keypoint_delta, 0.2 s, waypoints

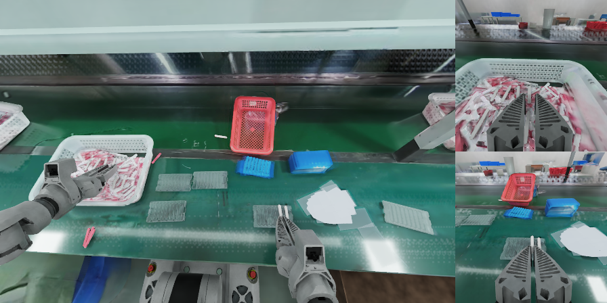R 144 586 109, -1 67 74, 100 1 1, 6. L -457 573 297, -2 65 76, 100 0 3, 26. Camera 611, -4 85 53, 100 4 0

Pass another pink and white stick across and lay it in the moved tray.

R501501500488500499513500500 L498504497474500499525500500
